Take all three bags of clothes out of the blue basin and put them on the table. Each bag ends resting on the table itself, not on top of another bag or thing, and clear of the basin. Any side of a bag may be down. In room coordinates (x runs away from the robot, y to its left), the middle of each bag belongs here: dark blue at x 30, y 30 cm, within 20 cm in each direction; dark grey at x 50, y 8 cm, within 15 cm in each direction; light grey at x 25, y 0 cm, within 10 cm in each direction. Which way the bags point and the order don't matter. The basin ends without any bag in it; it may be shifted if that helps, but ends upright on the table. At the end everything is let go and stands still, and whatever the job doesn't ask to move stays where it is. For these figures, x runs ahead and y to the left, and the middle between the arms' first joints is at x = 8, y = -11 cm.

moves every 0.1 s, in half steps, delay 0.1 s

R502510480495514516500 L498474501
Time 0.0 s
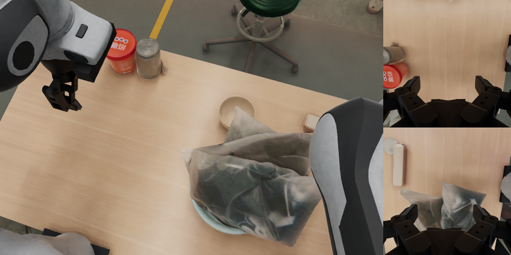C568 R568642287501600498472498404085e533557176 L449639326502600502470502405085e413557211

R507518462490526535500 L498446501
R511530446486538548493 L490414501
R515536439482542558493 L484390501
R513542440481544560492 L474380504
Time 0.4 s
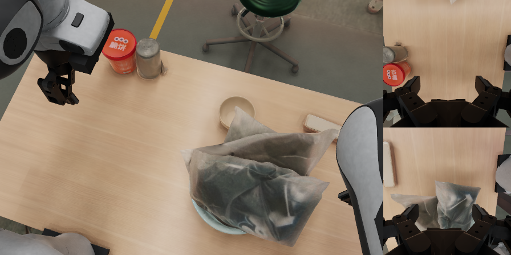C568 R570645282483598495459488410078e535556177 L449630327502600502470503405085e413558210

R510544443481542560500 L464376507
R507548448482542562494 L453380510
R506550452482540562500 L446384515
R507552456482540562493 L439390519
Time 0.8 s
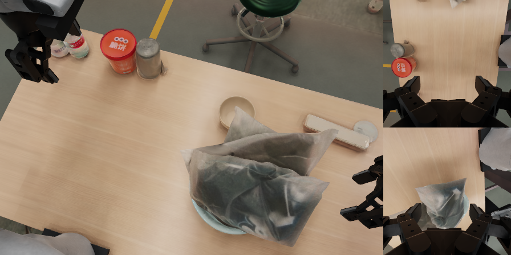C568 R571652273454589494446467423071e539553183 L445612328503600504471504404085e413558210

R506554458482540562500 L434394523497502503500
R507554462482540562494 L450428520495502504500
R508554466483542562500 L467462516495502506500
R510556472483542562500 L483490512494504506500
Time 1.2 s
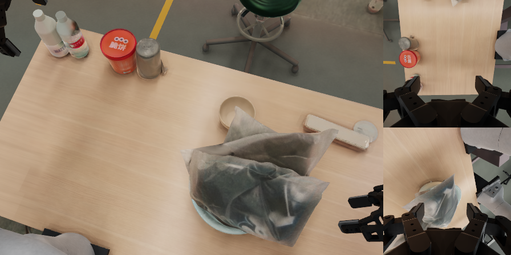C568 R572660267430571501443444439064e547550195 L438598330504600505472506404085e413557211

R513558473484542564500 L490502507494504506500
R512560477484540564500 L490504503494504506500
R514564479484540564500 L490502503495502506500
R513566481483540562500 L492500502
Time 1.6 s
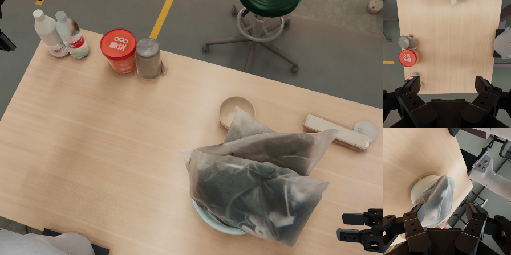C568 R572668263413548515451424457064e559551212 L437599330503600503471503404085e413556213

R512570484483540562500 L496500501
R509572487483542562500
R507574487484542564500
R508554491491530547500
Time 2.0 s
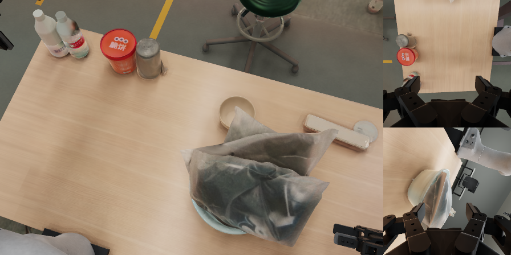C568 R572677261408524532468409474064e573558231 L437598331501600502470502405085e414556214

R509536495496516528500
R509516501500506515500
R507500510502502508500
R506490513506500505500
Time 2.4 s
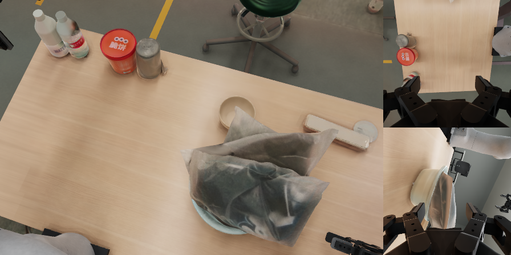C568 R573683259408515537476405479064e583566241 L437598331501600502470502405085e414556214

R505490509506502505500
R502494506
hold
hold
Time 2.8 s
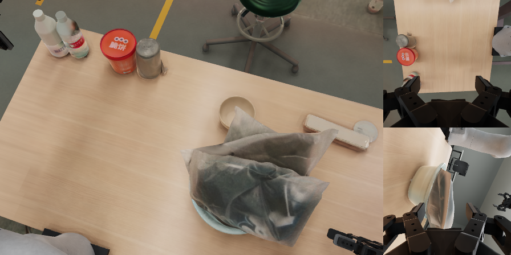C568 R573682261408513538477405477064e583566241 L437598331501600502470502405085e414556214

hold
hold
hold
hold
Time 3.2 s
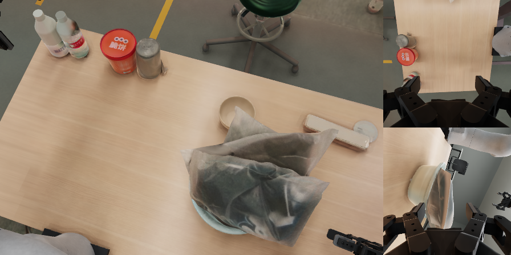C568 R573682260408512538478405477064e584566242 L437598331501600502470502405085e414556214

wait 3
R474504510
R446508521498500501500
R421512529
R403516532
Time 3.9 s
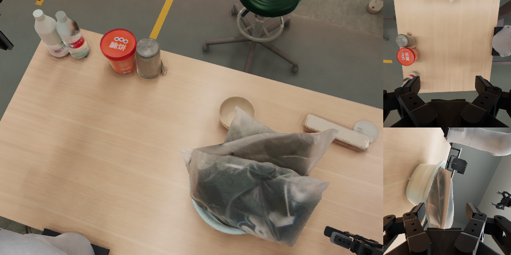C568 R569682263408510539480405476064e583567243 L437598331501600502470502405085e414556214

R395518532496498495500
R417512522496498493500
R426510519497498490500
R434508516497500490500
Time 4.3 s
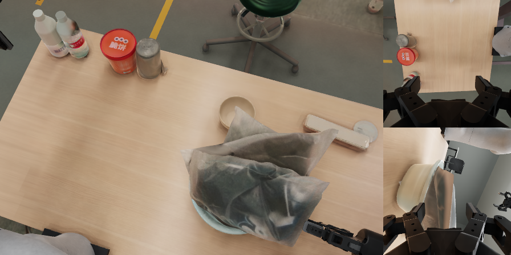C568 R557684268408508537482404477064e580566245 L437598330501600502470502405085e414556214

R451506511497500490489
R464504505498500492489
R479502498498500492478
R489504497497502490486
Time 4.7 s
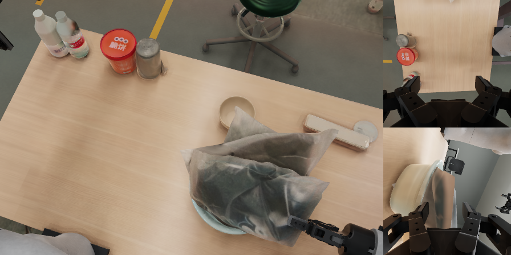C568 R552685270408508537482404477051e578565245 L437598330501600502470502405085e414556214

R494504494497500490477
R496502493497500490486
R496500495498500494482
R498500492498500494489
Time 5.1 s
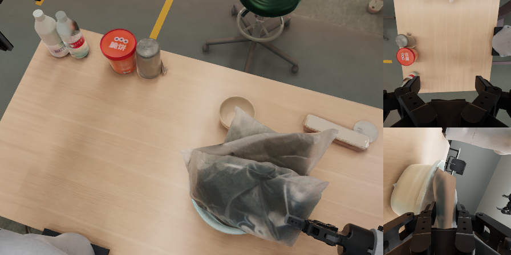C568 R552685270408510538480405477027e577564245 L437599330501600502470502405085e414556214

R500500492496500495473
R501500491496500495474
R500482492496500495474
R498464492
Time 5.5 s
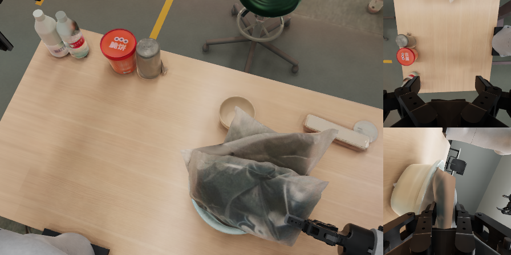C568 R552685270408510538480405477026e576563243 L437599330501600502470502405085e414556214

R494438494
R489418493
R472398496
R456386499
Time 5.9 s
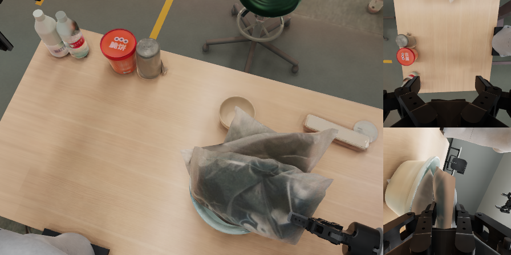C568 R553677271408511539479405477026e572558235 L437599330501600502470502405085e414556214

R457410496
R466442492
R477470486
R485488484
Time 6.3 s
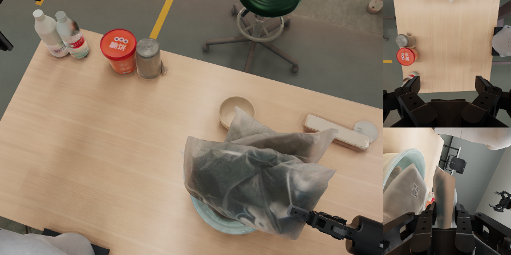C568 R549667272409511539478405476026e564552222 L437599330501600502470502405085e414556214

R487496485
R490500486
R493498490
R496496495
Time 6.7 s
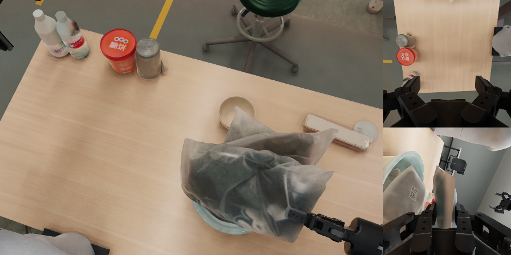C568 R547667270408512538478405478026e562551219 L437599330501600502470502405085e414556214

R499496498
hold
hold
hold
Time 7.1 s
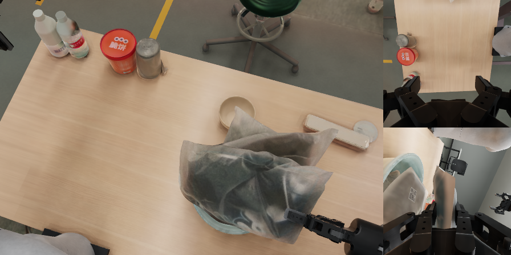C568 R547666270408513538478405478026e561551218 L437599330501600502470502405085e414556214

hold
hold
R491492532496500499490
R480484563493500498490
R458472603489500497490
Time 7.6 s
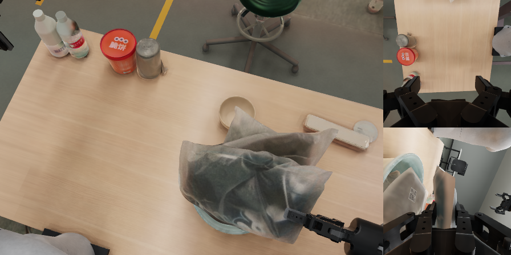C568 R547666272408514537478405480026e560551217 L437599330501600502470502404085e414556214

R438462632486498496490
R412460642482498495490
R393460642480498496490
R374468627480498496490
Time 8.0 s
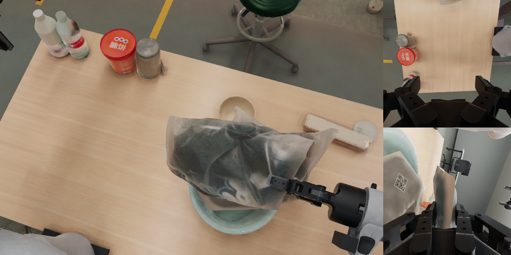C568 R535661291408519535476404489026e554549215 L437599330501600502470502404085e414556214

R361474612480498496490
R349486593479500494490
R341494581479500494490
R331502563480500496490
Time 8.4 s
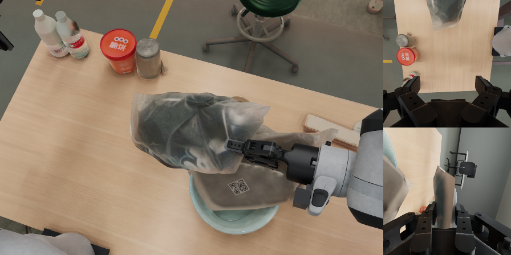C568 R513659305408526531472404499026e548549214 L437599330501600502470502405085e414556214

R327506551480500496490
R325514537478500496490
R323522529478500496490
R320532522478500496490
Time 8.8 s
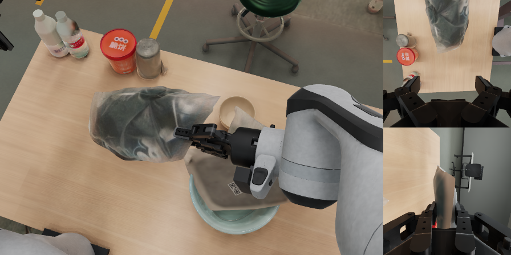C568 R487660309409532527469405509026e543549216 L437599330501600502470502405085e414556214

R318540514478500496490
R318552506476500497490
R316558500477500499490
R318568493475500499490
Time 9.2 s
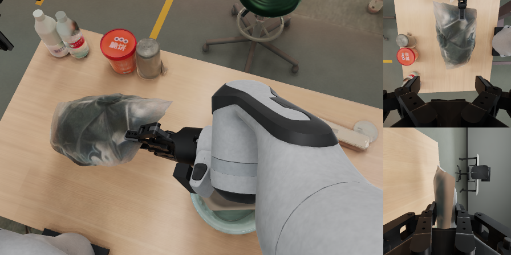C568 R462664307410537523466408518026e537550221 L437599330501600502470502405085e414556214

R318574487474500498490
R325582481479502498490
R332586477484502501490
R354584476490502501490
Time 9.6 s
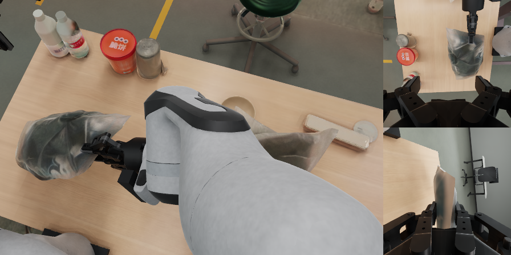C568 R439673301411541518464411528026e529553232 L437599330501600502470502405085e414556214

R376582478
R403574484
R419566487
R434556491
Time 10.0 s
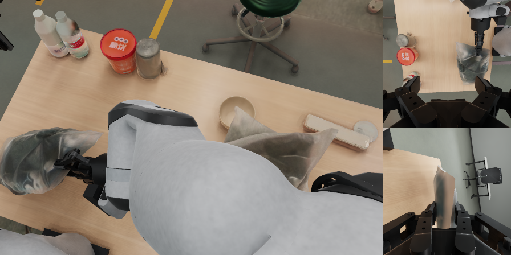C568 R425682296411542517464412530026e522558241 L437599330501600502470502405085e414556214

R443548492
R459546496501502497538
R471544501500502494538
R480548502499502490538
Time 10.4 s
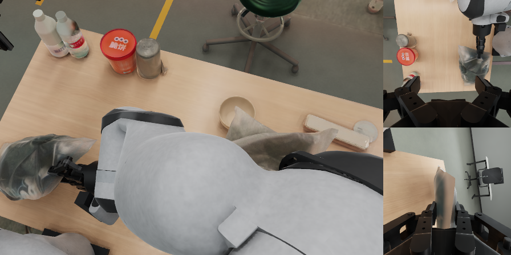C568 R422687294411543517463412530034e519561245 L437599330501600502470502405085e414556214

R486550502498502486530
R487556500497502484522
R489562497497500482514
R491564497497500482505
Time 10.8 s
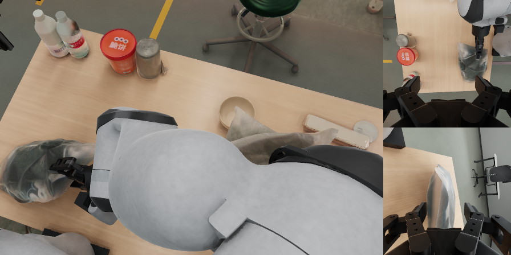C568 R423692295415551517456416531064e517562247 L437599330501600502470502405085e414556214

R491566497496500480500
R491568497496500480500
R491568497496500480500
R487556498496500487500
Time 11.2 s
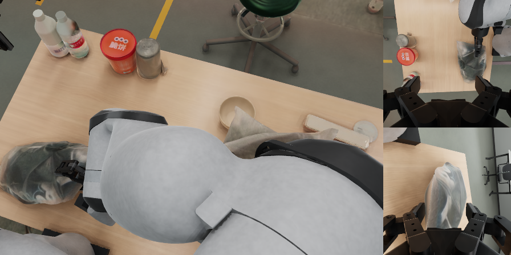C568 R425699294421559516448422533064e515564248 L437599330501600502470502405085e414556214

R485542498498500492500
R484532501
R482526501
R481522500
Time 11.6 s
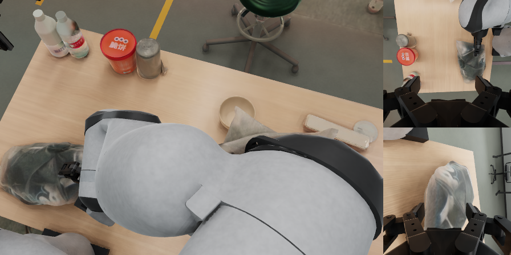C568 R426701294423562516445423534064e514566250 L437599330501600502470502405085e414556214

R480522498
R482520497
R487516498
R492510500
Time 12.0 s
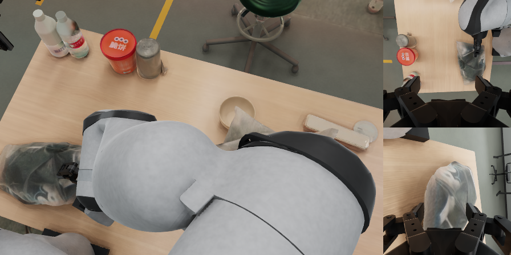C568 R424704294423562515445424534064e513567251 L437599330501600502470502405085e414556214

R496502501
hold
R502494499
R501494497
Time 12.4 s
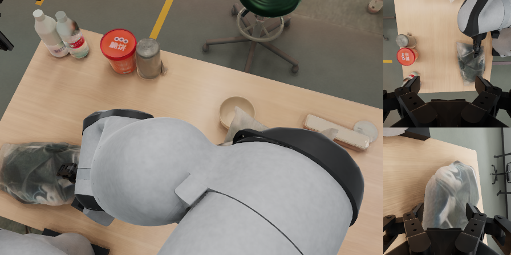C568 R423705294423562515445424534064e512569253 L437599330501600502470502405085e414556214

R503494497
R503494497
R504494499
R504494499
R504494501
R504494501
R504496501
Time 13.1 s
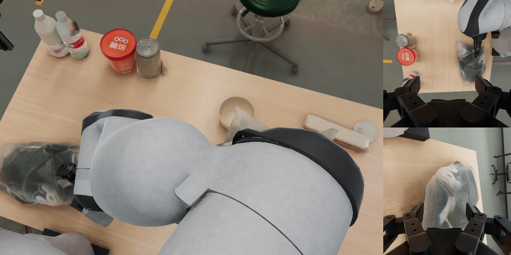C568 R423704294423562515445424534064e512569252 L437599330501600502470502405085e414556214

R504496499
R503498497
R503500495
R503500495
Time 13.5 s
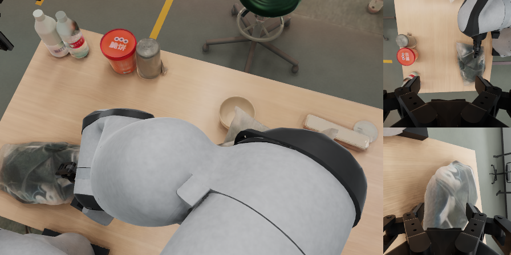C568 R423704294423562516445424534064e512568252 L437599330501600502470502405085e414556214

R503500497
hold
hold
hold
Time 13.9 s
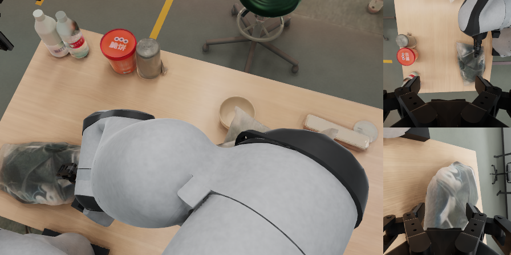C568 R423704294423562516445424534064e513568252 L437599330501600502470502405085e414556214

hold
R524494495498500494500
R551488490498500486500
R563474493497498482500
R564460497495498483500
R552436511496498489500
